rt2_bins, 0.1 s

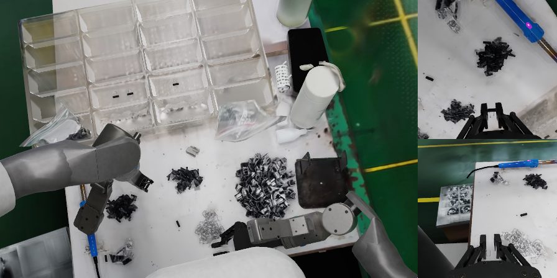R 183 -16 34, -1 93 -37, 100 1 0, 12. L 348 123 71, 1 -2 -100, 68 74 -1, 13. Camera 105 17 1117, 28 -5 -96, -19 -98 0

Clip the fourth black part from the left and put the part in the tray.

0 127 127 127 128 128 128 207 142 130 130 128 127 149 255
